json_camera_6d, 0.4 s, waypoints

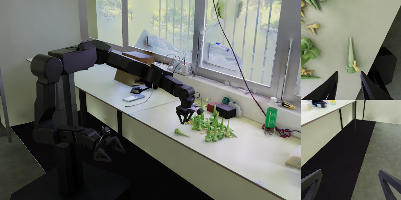R -161 259 1568, 80 49 -34, -53 31 -79, 99. L 189 118 1844, -4 92 38, -65 27 -72, 38. Base. Camera 829, 0 -94 -34
{"right": {"position": [-0.161, 0.259, 1.568], "rotation": [0.281, -0.815, -0.507, -0.528, 0.310, -0.791], "gripper": 0.099}, "left": {"position": [0.189, 0.118, 1.844], "rotation": [0.762, 0.279, -0.585, -0.646, 0.266, -0.715], "gripper": 0.038}, "base": [0.000, 0.000, 0.000]}

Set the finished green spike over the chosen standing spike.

{"right": {"position": [-0.161, 0.259, 1.568], "rotation": [0.281, -0.815, -0.507, -0.528, 0.310, -0.791], "gripper": 0.099}, "left": {"position": [0.196, 0.123, 1.840], "rotation": [0.763, 0.249, -0.596, -0.646, 0.262, -0.717], "gripper": 0.038}, "base": [0.000, 0.000, 0.000]}
